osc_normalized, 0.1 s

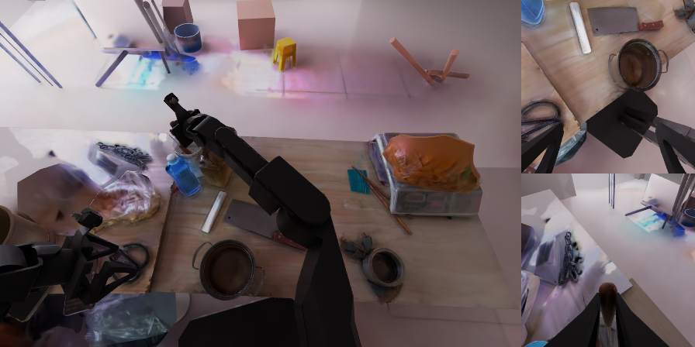R 850 22 229, 67 59 -45, 65 -76 -1, 15. L 475 147 261, 6 -53 -84, -71 -62 34, 92. Base. Camera 354 -121 745, 46 -12 -88, -24 -97 1

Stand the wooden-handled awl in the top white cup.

[0.007, -0.016, -0.048, -0.042, -0.012, -0.005, 1.00, 0.000, 0.000, 0.000, 0.000, 0.000, 0.000, -0.83, 0.000, 0.000, 0.000]
